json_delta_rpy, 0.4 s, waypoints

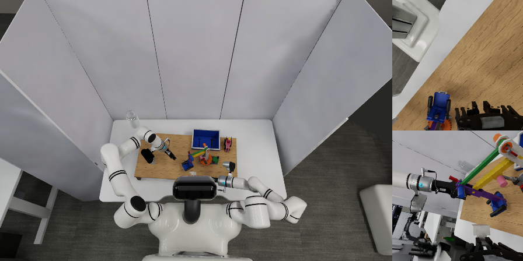R 240 -20 235, 25 88 -40, 23 -46 -86, 13. L 393 132 204, 8 -28 -96, 77 62 -12, 18. Camera -162 13 1510, 48 -2 -87, -1 -100 2

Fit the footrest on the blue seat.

{"right": {"position": {"x": 15.3, "y": -52.5, "z": 49.9}, "rotation": {"roll": 6.8, "pitch": 14.8, "yaw": -10.5}, "grip": 0.00}, "left": {"position": {"x": 0.0, "y": -0.1, "z": 0.0}}}
